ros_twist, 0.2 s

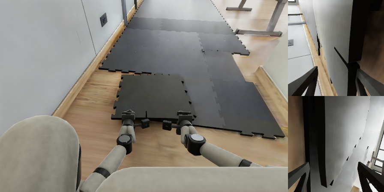R 522 -138 108, 84 0 -54, 54 0 84, 73. L 557 142 92, 91 0 -41, -41 1 -91, 53. Base. Camera 64 60 753, 70 0 -71, 0 -100 0

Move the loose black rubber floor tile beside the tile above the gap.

right_twist: {linear: {x: 0.000, y: 0.000, z: 0.000}, angular: {x: 0.00, y: 0.00, z: 0.00}}
right_gripper: {position: 0.074}
left_twist: {linear: {x: 0.002, y: 0.001, z: 0.020}, angular: {x: -0.01, y: -0.07, z: -0.01}}
left_gripper: {position: 0.051}
cmd_vel: {linear: {x: 0.000, y: 0.000}, angular: {z: 0.00}}
